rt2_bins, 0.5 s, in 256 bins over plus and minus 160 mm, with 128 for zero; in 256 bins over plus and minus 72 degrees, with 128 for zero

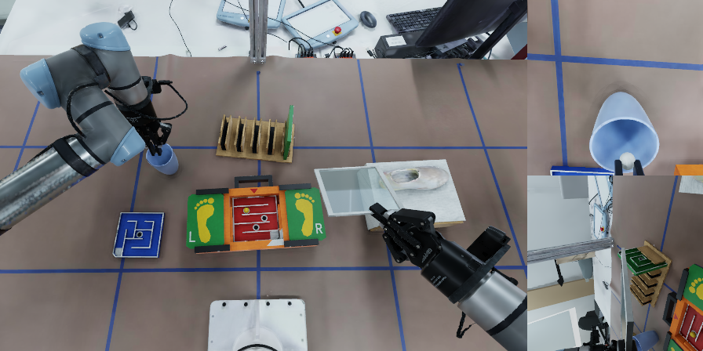R 298 -229 337, 75 53 -39, -45 -2 -89, 6. L 524 284 141, -33 -2 -94, 5 -100 0, 14. Camera 191 -3 820, 35 -2 -94, -2 -100 2

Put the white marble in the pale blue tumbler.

0 128 128 128 128 128 128 255 128 128 110 128 128 128 255
